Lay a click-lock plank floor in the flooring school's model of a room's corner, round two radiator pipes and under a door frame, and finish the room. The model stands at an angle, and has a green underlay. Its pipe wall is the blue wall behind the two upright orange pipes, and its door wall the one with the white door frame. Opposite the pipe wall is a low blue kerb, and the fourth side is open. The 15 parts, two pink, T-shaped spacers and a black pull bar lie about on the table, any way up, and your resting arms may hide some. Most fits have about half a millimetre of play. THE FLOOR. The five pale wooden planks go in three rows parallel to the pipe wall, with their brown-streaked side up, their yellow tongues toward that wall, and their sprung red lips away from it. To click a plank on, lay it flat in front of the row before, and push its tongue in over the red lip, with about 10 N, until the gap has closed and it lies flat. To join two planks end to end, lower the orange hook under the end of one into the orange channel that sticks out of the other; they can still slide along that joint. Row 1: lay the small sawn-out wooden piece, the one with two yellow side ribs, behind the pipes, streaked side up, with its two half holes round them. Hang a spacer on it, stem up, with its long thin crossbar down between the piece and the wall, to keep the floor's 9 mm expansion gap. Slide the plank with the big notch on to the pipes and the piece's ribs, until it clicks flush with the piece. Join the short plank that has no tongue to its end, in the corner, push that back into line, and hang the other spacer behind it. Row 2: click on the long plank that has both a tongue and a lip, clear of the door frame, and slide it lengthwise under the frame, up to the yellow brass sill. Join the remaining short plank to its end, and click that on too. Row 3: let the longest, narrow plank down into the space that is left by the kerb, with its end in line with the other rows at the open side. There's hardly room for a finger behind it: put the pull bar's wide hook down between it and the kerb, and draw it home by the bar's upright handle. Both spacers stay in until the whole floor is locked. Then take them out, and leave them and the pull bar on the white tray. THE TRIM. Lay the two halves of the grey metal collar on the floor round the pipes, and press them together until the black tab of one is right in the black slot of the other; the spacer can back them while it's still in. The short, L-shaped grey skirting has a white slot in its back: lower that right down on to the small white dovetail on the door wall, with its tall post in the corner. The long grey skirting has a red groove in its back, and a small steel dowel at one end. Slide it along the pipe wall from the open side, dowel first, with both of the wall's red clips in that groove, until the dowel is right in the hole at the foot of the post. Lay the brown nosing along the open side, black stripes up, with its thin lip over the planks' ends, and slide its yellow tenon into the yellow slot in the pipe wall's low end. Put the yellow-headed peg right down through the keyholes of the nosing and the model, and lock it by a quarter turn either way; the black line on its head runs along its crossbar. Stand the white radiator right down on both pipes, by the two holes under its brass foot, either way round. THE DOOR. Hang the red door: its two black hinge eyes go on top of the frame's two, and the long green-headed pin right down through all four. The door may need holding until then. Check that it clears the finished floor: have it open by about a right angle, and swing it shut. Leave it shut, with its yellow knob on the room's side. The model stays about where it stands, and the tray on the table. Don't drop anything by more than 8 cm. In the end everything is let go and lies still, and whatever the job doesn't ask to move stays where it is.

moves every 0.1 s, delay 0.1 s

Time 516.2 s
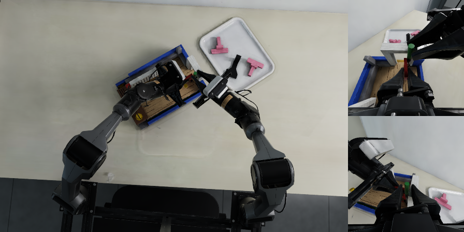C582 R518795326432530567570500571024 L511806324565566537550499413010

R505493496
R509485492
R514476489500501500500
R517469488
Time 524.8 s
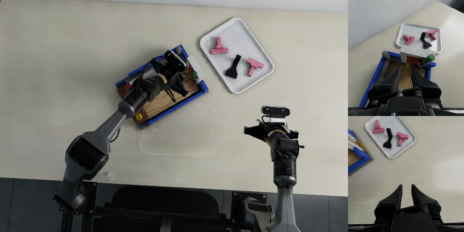C582 R576794283503592539600501491025 L506801331548575545570499428029

L451465499496492503500
L433466496494489504500
L423469492493487505500
L419476485492485506500
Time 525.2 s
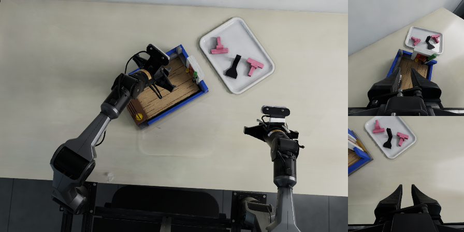C582 R576794283503592539600501491025 L490789332543577548576498435029

L417481480491484506500
L417487473491483506500
L418491468491482506500
L420497461491482505500
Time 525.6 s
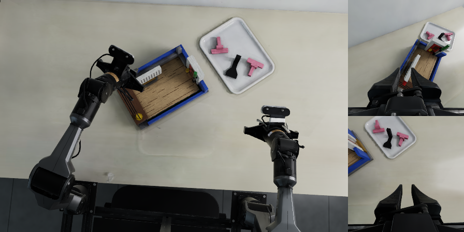C582 R576794283503592539600501491025 L460779324528583548588497453029

L422501457490481505500
L426510452490481505500
L431516448490481505500
L441524450490483504500
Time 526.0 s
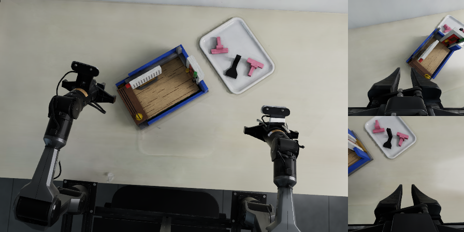C582 R576794283503592539600501491025 L435780310515588546597497474029

L451529453491484504500
L465532463493488503500
L476533472495491502500
L485526484498495502500
